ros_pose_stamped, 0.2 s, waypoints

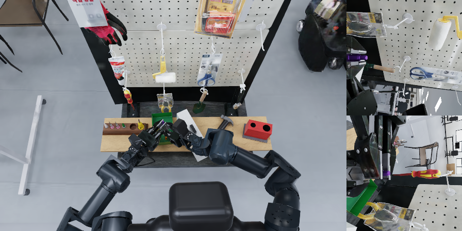R 464 102 292, 60 69 -41, 76 -65 1, 20. L 461 110 335, 76 -65 1, -65 -76 6, 12. Camera 15 48 1322, 44 1 -90, -1 -100 -2
right_pose: {position: {x: 0.4644, y: 0.1021, z: 0.2923}, orientation: {x: -0.762, y: -0.354, z: -0.494, w: 0.222}}
right_gripper: {position: 0.0201}
left_pose: {position: {x: 0.4611, y: 0.1096, z: 0.3347}, orientation: {x: 0.666, y: -0.224, z: 0.659, w: 0.268}}
left_gripper: {position: 0.0122}

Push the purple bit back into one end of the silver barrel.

right_pose: {position: {x: 0.4661, y: 0.1040, z: 0.3010}, orientation: {x: -0.757, y: -0.351, z: -0.503, w: 0.226}}
right_gripper: {position: 0.0000}
left_pose: {position: {x: 0.4590, y: 0.1095, z: 0.3231}, orientation: {x: 0.676, y: -0.223, z: 0.649, w: 0.268}}
left_gripper: {position: 0.0000}
